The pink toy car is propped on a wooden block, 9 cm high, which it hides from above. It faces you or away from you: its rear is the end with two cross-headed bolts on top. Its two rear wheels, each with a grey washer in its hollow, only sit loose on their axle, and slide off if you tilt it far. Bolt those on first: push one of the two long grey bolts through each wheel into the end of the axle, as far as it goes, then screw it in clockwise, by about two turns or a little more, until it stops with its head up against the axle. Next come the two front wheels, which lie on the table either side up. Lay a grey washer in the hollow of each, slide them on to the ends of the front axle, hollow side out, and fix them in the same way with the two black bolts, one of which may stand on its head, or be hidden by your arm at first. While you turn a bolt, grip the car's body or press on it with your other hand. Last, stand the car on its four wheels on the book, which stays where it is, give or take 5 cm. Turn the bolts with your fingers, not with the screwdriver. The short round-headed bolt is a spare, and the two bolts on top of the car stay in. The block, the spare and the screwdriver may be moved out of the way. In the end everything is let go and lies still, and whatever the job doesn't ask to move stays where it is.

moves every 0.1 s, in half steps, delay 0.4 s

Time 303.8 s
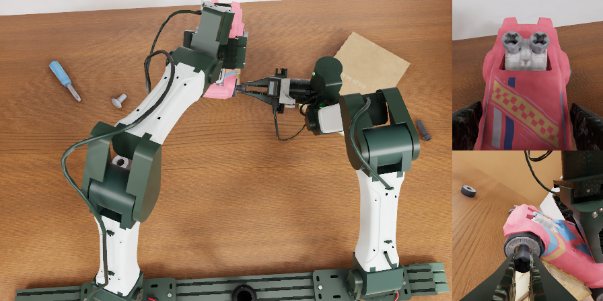C571 R507696356400502510507447585018 L493688381510570571599500486090

R493508504358506515500 L499514498
R495508503351506514500 L499514498
R496510505347506515500 L499514498
R498510504345506516500 L499514498
R499508503343506517500 L499514498
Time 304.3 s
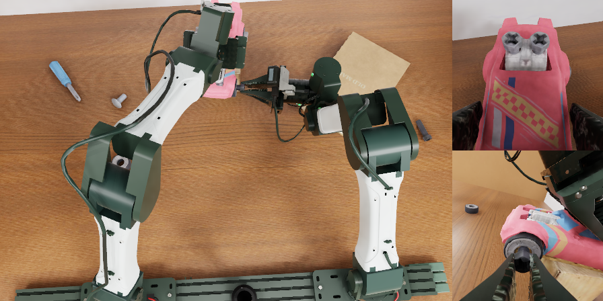C571 R506696357401502511510483598018 L493688381510570571599500486089

R499508503343506517500 L499516498
R499510503343506517500 L499516498
R501510502345506516500 L499516498
R501510502345504516500 L499514498
R501510502345504516500 L501514497
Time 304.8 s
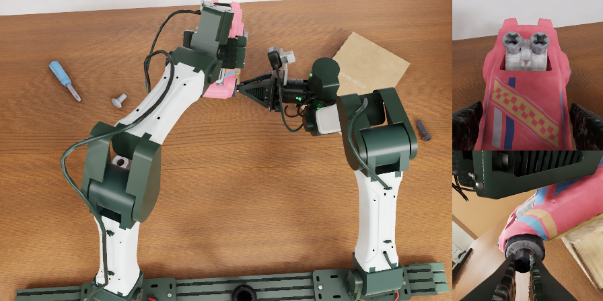C571 R505696357401502511510566574019 L493688381510570571599500486089

R502510503345506516500 L499514498
R502510503386504510500 L499514498
R502510503430504506500 L499514498
R503508505463504503516 L499514498
R503508505480504502516 L499514498
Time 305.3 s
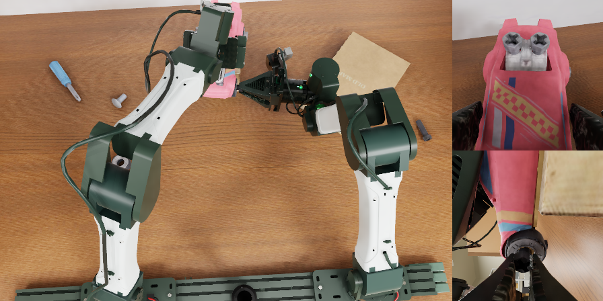C571 R505697357401503511502600492018 L493688381510570571599499487089

R512508514488508500510 L499514498
R526510524493514500500 L499514498
R532510528495516499500 L499514498
R533508529496516500500 L499514498
R532508528497516499500 L499514498
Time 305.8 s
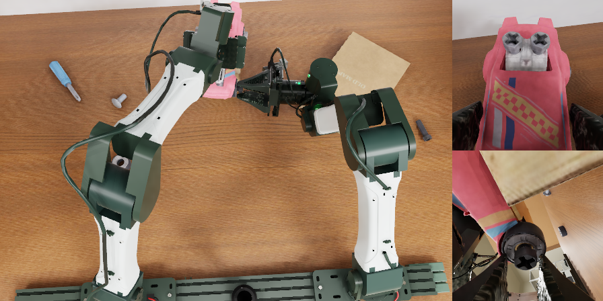C571 R504697355400503507499590456033 L493688381510570571599499487088

R528508525543514494500 L499514498
R522510522588512488500 L499514498
R521508520624510484500 L499514498
R521508520644510482500 L499514498
R521508520653510481500 L499514498
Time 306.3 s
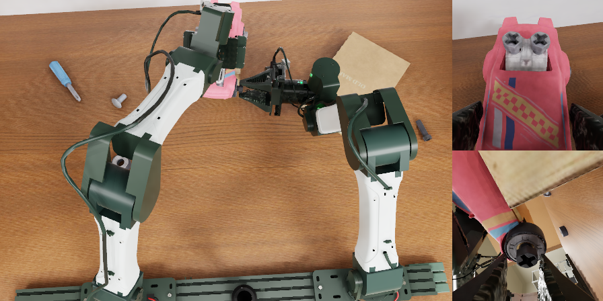C571 R505697356400503509499590456034 L493688381510570571599499487088

R521508520657510481500 L499514498
R521508520660510481500 L499514498
R521508520662510480500 L499514498
R521510520661510479500 L499514498
R521512520661510479500 L499514498
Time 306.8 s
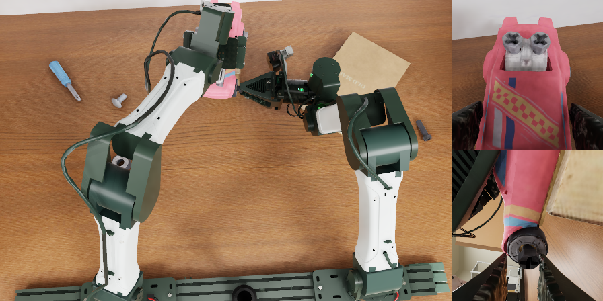C571 R505697356400503509505596528034 L493688381510570571599499487088

R521510520662510480500 L499514498
R521508520662510480500 L499514498
R519510521662510480500 L499514498
R521512520659510480500 L499514498
R521510520661510479500 L499514498
